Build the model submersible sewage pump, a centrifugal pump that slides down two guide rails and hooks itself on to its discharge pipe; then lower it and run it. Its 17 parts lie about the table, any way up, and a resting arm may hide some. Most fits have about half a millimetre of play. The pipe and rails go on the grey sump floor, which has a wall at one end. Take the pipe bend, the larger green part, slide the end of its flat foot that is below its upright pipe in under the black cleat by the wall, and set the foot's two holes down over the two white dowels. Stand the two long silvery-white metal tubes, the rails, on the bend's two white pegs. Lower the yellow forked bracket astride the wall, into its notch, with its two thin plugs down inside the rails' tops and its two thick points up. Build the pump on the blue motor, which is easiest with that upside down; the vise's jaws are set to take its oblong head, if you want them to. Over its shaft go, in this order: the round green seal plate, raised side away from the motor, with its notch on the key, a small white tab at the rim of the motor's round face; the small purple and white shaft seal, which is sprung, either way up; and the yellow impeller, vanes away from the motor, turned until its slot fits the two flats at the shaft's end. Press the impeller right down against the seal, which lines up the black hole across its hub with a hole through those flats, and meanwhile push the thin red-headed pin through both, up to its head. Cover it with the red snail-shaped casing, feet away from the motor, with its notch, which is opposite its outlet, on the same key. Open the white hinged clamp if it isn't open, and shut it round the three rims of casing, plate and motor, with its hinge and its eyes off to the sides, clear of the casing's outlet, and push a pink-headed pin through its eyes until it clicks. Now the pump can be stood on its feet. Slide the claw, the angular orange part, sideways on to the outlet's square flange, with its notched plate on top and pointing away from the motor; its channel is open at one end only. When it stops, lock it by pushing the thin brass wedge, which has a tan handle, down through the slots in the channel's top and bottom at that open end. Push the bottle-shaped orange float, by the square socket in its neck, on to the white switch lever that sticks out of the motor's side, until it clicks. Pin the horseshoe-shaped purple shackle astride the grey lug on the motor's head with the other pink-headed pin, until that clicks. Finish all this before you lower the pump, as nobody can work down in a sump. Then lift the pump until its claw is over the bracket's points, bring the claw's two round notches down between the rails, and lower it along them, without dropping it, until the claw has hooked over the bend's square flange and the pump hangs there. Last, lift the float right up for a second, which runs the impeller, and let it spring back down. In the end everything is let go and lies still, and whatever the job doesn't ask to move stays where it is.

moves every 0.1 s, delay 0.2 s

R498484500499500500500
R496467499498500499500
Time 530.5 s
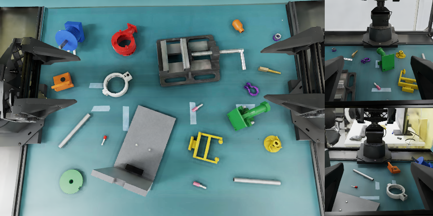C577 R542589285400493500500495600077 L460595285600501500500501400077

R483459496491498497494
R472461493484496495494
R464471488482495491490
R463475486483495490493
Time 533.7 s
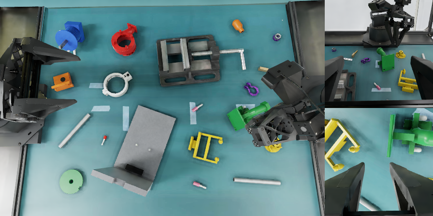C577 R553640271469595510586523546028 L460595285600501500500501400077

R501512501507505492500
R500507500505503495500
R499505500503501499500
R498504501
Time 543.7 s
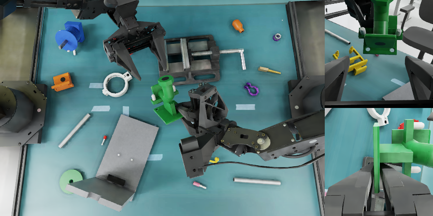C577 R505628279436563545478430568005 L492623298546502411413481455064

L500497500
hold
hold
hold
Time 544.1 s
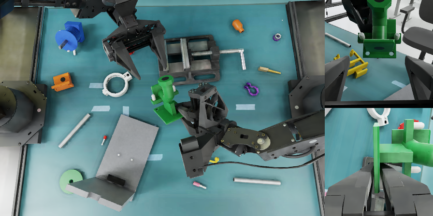C577 R505628279436563545478430568005 L492621298546502411412483455064

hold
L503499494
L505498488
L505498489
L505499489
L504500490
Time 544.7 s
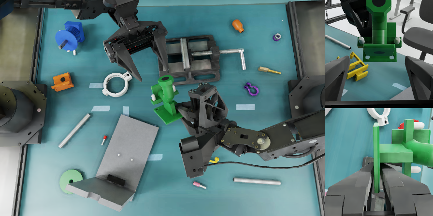C577 R505628279436563545478430568005 L493620296545502411412484455064

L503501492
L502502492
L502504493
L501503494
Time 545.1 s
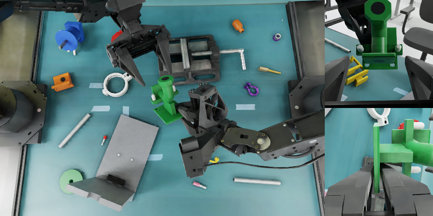C577 R505628279436563545478430568005 L495620293545502411412485455064

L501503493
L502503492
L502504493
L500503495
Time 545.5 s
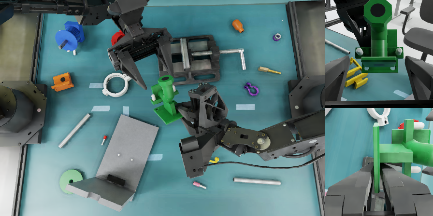C577 R505628279436563545478430568005 L496620291545502411412485455064

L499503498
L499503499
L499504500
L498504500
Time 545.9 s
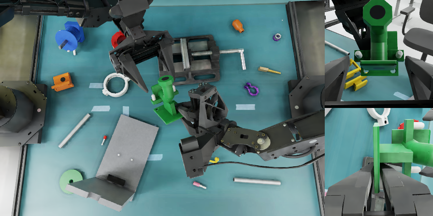C577 R505628279436563545478430568005 L496620289545502411412485455064

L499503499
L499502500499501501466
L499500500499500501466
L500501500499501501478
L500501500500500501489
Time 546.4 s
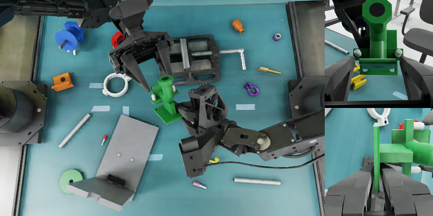C577 R505628279436563545478430568005 L496620289545502411412484455047

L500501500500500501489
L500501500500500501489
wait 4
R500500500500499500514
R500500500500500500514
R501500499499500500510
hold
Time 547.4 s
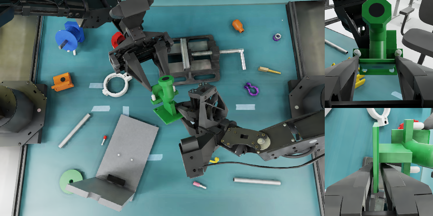C577 R505628279436563545478430568007 L496620289545502411412483455042

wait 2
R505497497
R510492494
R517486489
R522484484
